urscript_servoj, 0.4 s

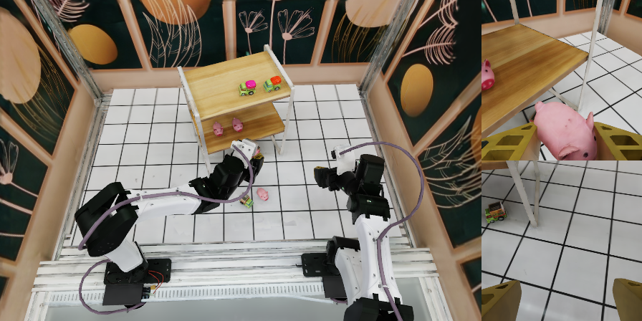R joints -11 39 32 -29 -22 -16, 257 -296 175, 80 21 -57, 25 -97 0, 65. L joints -59 93 51 23 -25 -11, 303 -62 193, 81 -52 -29, -53 -85 5, 34. Camera -178 -9 967, 51 -2 -86, -3 -100 0
servoj([-0.1860, 0.6861, 0.5511, -0.5129, -0.3868, -0.2801]) # right
rq_move(77) # right
servoj([-1.0211, 1.6260, 0.8907, 0.4048, -0.4340, -0.1903]) # left
rq_move(162) # left

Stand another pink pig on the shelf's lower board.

rq_move(76) # right
servoj([-0.9703, 1.7365, 1.0752, 0.2655, -0.4209, -0.1723]) # left
rq_move(180) # left
